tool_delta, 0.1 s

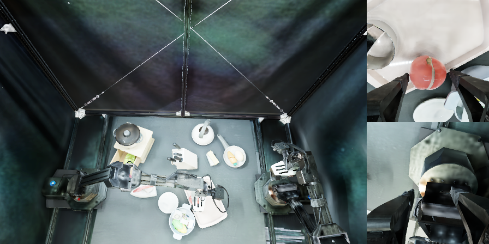R 446 1056 245, -12 99 -12, 97 14 19, 50. L 85 1183 166, 3 99 -14, -4 -14 -99, 59. Camera 1227, 2 90 44, 100 -2 0

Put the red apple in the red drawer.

R500500500500500500499 L495498515500497501501
